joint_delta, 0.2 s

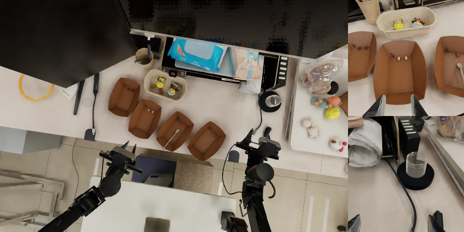R joints -6 81 24 36 6 3, 388 -359 116, 91 -20 -37, -21 -98 0, 65. L joints -43 57 25 2 -25 -12, 274 141 145, 84 -24 -48, -29 -96 -1, 28. Camera 361 -15 938, 6 1 -100, 14 -99 0

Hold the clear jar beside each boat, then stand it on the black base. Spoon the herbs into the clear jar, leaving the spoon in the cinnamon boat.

R493616598510537512499 L451636584482522476499
